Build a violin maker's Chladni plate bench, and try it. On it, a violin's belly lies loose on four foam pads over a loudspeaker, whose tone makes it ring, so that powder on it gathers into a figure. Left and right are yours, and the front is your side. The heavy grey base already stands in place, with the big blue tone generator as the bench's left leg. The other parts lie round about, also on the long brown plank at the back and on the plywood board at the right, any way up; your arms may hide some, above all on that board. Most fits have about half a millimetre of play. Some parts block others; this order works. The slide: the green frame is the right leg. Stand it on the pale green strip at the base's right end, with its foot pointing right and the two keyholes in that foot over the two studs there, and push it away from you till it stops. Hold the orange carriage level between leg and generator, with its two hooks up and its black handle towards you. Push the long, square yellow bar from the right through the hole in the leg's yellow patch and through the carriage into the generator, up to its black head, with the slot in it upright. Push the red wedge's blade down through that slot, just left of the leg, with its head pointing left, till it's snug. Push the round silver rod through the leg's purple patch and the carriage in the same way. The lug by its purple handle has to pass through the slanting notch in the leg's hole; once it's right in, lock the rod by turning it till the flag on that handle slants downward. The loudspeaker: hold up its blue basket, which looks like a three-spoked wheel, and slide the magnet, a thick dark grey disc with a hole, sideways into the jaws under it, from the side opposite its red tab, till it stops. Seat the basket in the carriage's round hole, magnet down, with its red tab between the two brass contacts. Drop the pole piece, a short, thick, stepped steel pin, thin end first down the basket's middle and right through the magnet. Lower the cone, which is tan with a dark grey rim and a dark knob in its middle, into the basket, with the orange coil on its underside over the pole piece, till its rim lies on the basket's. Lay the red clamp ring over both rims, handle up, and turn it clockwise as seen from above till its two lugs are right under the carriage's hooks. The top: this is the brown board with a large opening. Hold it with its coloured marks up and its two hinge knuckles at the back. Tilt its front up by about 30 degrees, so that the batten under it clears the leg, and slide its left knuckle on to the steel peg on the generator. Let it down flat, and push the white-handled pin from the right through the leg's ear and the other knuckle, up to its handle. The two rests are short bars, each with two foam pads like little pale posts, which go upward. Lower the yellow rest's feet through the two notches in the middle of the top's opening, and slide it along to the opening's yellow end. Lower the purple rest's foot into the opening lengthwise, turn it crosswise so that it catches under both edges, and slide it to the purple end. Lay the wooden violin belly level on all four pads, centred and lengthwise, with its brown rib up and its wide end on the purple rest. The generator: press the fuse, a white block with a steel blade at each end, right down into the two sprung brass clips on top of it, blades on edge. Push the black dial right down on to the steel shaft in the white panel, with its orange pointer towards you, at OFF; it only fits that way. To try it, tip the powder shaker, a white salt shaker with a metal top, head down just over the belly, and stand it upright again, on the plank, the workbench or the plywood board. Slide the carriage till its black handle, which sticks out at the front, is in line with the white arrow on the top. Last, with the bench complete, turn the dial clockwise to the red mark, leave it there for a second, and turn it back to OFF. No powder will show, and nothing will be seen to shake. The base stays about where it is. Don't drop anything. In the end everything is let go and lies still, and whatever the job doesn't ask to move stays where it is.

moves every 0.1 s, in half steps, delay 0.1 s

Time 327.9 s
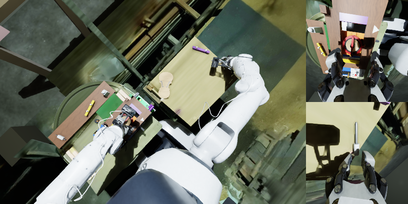C585 R628775353496592538514463592028e604662278 L459720244513596526585502448084e416614173

L439492537504474501500
L445494533506476499500e486518489
L443496535506474499500e484522491
L442496536506472499500
L453494532504478501500
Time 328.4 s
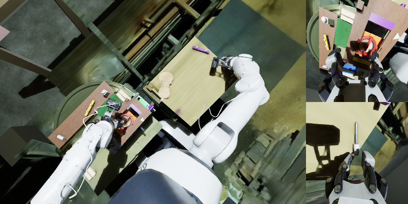C585 R628775353496592538514463592028e604662278 L443719252506595532595504470084e414618170

L451496531504476501500
L443498535506470499500
L455498529506478499500e491524498
L454502528504478501500e490528500
L446506532506470499500
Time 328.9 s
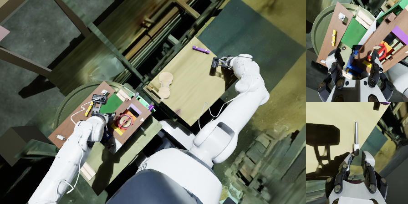C585 R628775353496592538514463592028e604662278 L432719258498594534599506490084e412621170

L462502524506478499500
L466504522506478499500
L454510528506470499500
L444518528506464502500
L448520526507464500500
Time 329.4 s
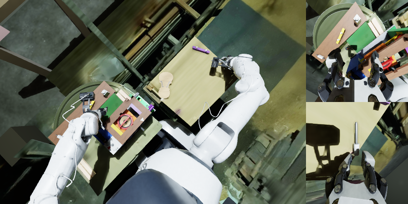C585 R628775353496592538514463592028e604662278 L419722262488593535598506517084e411627172

L455526519507464500500e496544509
L457528517507464500500e497548508
L465534513507466500500
L464536511507464500500
L470542507506464499500
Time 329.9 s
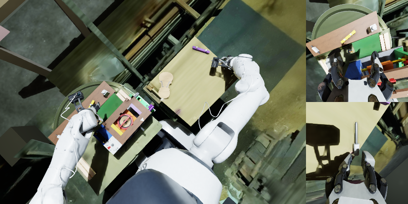C585 R628775353496592538514463592028e604662278 L405731265474591533585506552084e411639174

L471544505507464500500
L476548502507464500500
L478550499506464499500
L481548498506468499500
L486540499506474499500
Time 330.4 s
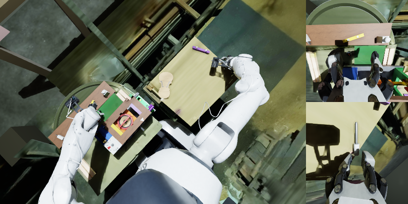C585 R628775353496592538514463592028e604662278 L397743264463589527564503577084e413651176

L488534499504478501500
L495518504503488500500
L499514504503490500500
L495512504504488501500e507504510
L496516502503490500500e509500512
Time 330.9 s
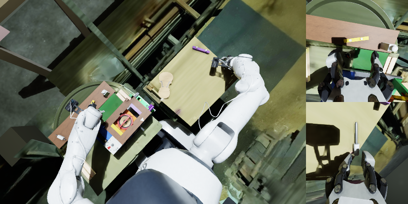C585 R628775353496592538514463592028e604662278 L396750263460589523551501586084e415658177

L490508503503494502500
L491506506503492502500
L496510502502492501500
L496510505503492500500
L498508506503494500500e506494512
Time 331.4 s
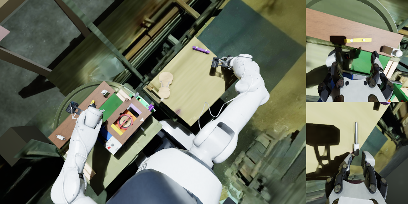C585 R628775353496592538514463592028e604662278 L394753262458588520545501589084e417660179

L498502506e504490511
L494492508
L495492506
L497494508
L497494508
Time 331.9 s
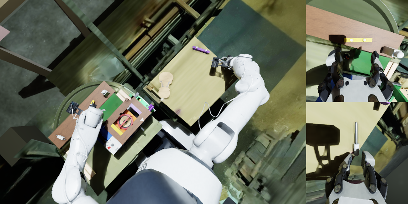C585 R628775353496592538514463592028e604662278 L394754262458588520544501590084e417659180

L498494506
L500494507
L500494507
L498494506
L498494506
L497494508
L497494508
L497494508
L500494507
L500494507
R500506503 L498496506
R501510506 L498496506
R498510506 L501496506
R497508510 L501496506
R498510509 L501496506
R496510509 L501496506
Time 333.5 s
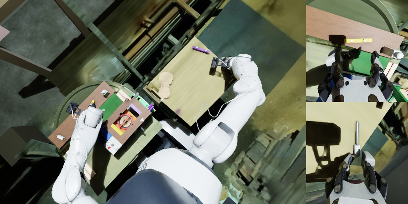C585 R629778353496593538514463592028e603667277 L394754262458588520544501590084e417659180

R498506506500502503472 L501496506
R496500505500502503472 L501496506
R498498503502502501484 L499496504
R499500502500500500485 L500496503
R502500501500500500485
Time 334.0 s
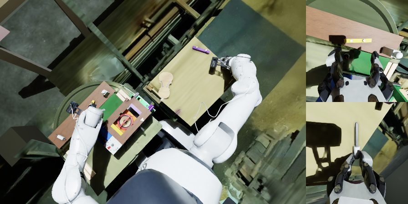C585 R628779354496593538515463592016e603669277 L394753262457588520544501590084e417659180

hold
hold
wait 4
R500468500
R498436499
R481438488496492495490
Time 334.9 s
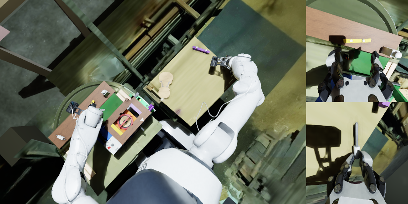C585 R627773355494592540517462591016e603662278 L394753263457588521544500590084e417659180

R458460473492486494490
R448478466491488496490
R449480471492488497490
R442482471494486498490
R439484468494486498490
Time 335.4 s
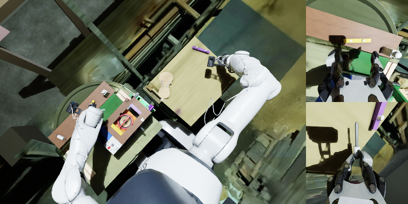C585 R613765350492593535506465594016e601644282 L394753263457588521544500590084e417659180

R461490478494492498490
R460488480494492498490
R447484477495488496490
R431480478496486499490
R455486483497490500490
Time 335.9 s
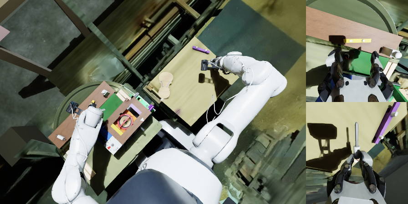C585 R602762344491595530498469595016e598635284 L394753263457588521544500590084e417659180

R457486484497490500490
R446484479497488498490
R431480475496488499490
R454486485496492499490
R457486484496490499490
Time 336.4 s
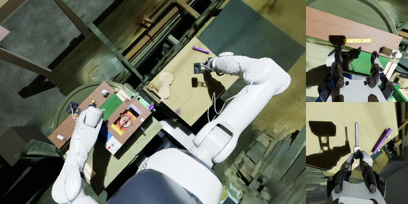C585 R589758340489596526489472595016e595629284 L394753263457588521544500590084e417659180

R446484479497488498490
R431480475496486499490
R454486485497490500490
R455486486497492500490
R446484479495488496490
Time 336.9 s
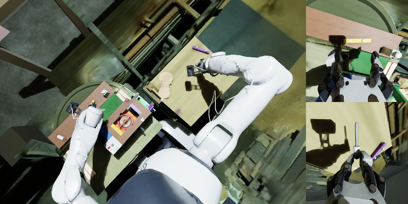C585 R576755335487597522481475595016e593625284 L394753263457588521544500590084e417659180

R429480474496486499490
R455486483497492500490
R458488483496490499490
R447484480497488498490
R431480475496486499490
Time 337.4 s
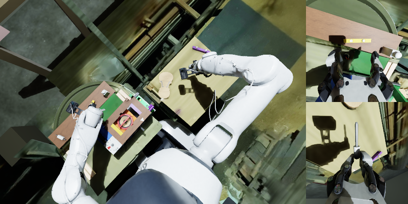C585 R561751330486597518471479593016e591622284 L394753263457588521544500590084e417659180

R457488480496490499490
R458488483498490499490e503502500
R448486476495488496490e503506500
R427482474494486501490
R452488486497492500490
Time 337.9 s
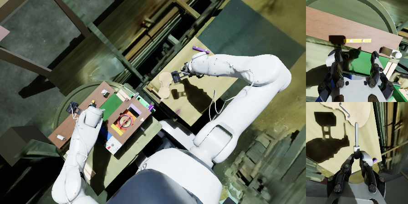C585 R549747326486598513462482591016e590622284 L394753263457588521544500590084e417659180

R457490480496492499490
R447488474496488499490
R431482472496486499490
R459490479496492499490
R457490480496490499490
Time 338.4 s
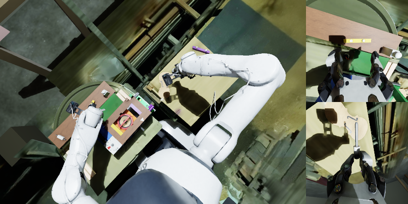C585 R535743321485598509455485588016e589623286 L394753263457588521544500590084e417659180

R448490476495488496490
R432484474496486499490e481514515
R459492479496490499490e488510509
R457492480497490500490
R448488476497488498490
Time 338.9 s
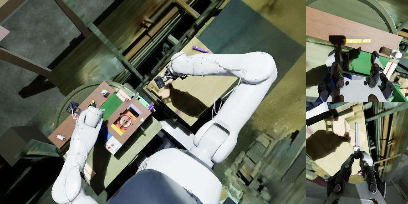C585 R522740316485599504447489584016e584625289 L394753263457588521544500590084e417659180

R435482473495486496490
R461492483497490498490
R461492485498490499490
R449488478497488498490
R434482475497486498490
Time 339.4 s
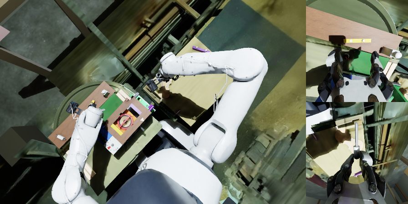C585 R507736311485599499439492579016e573622292 L394753263457588521544500590084e417659180

R459492484497490498490
R459492484497490498490
R447488480497488498490
R437484477496486499490e449496504
R459492484497490498490e465502503
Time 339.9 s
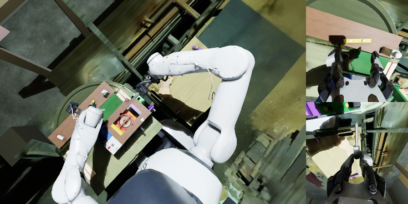C585 R495733306486599495432494573016e562619293 L394753263457588521544500590084e417659180

R468494489498492499490
R470494487498492499490
R470494487498494499490
R476496489498494499490
R480496493
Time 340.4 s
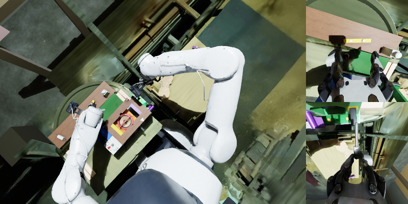C585 R486730303487599492427496569016e554619293 L394753263457588521544500590084e417659180

R483498492498496499490
R488498493
R489498494
R489498494498496499490
R489500494
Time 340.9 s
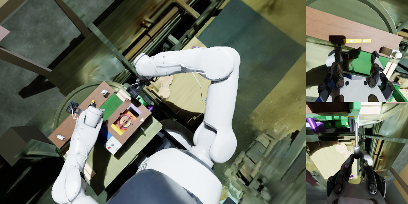C585 R483729301487599490426497567016e551619293 L394753263457588521544500590084e417659180

R491500496e481492495
R495502496e484492495
hold
R503502502
hold
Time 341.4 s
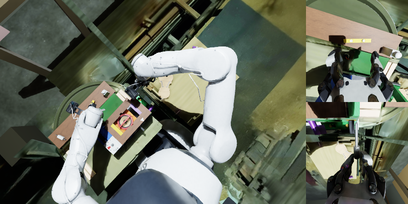C585 R481729301488599490425498566016e548618292 L394753263457588521544500590084e417659180

hold
R498500496
R493502492500498500490
R491502488
R490502487
R494502488
R494502488
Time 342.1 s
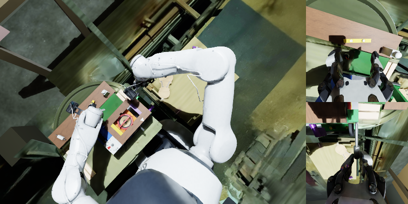C585 R479729299487599490425497566016e547617292 L394753263457588521544500590084e417659180

R492502484
R492502484
R492502484
R492500484
R492500484
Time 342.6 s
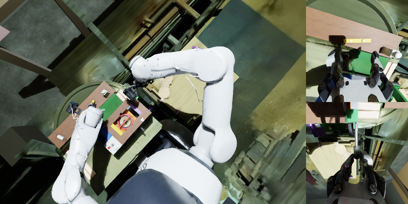C585 R479729299488599491425497566016e546617292 L394753263457588521544500590084e417659180

R492500484
R492500484
R492500484
R492500484
R492500484
R492500484
R492500484
R492500484
R492500484
R492500484
R497500488
R502500491497498500490
R503500492
R507500498498498499490
R509502502
R509502504501500498490
R508502503
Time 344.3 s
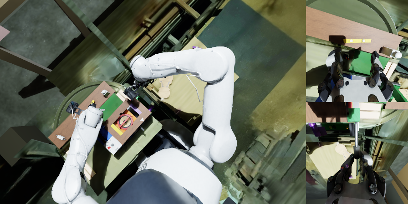C585 R480730300488599491425497566016e547617292 L394753263457588521544500590084e417659180

R504500501
R504502498
R504502498
R504502498
R503502500
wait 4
R504502498
R502502497
R498502493
R493500490
R491500486
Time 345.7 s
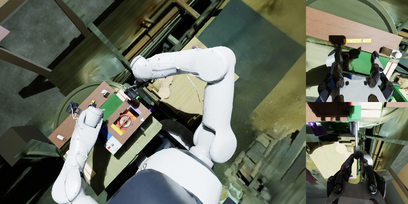C585 R480730299489599491425498566016e547617292 L394753263457588521544500590084e417659180

R490500487
R491500488
R493500490
R493500490
R493500490
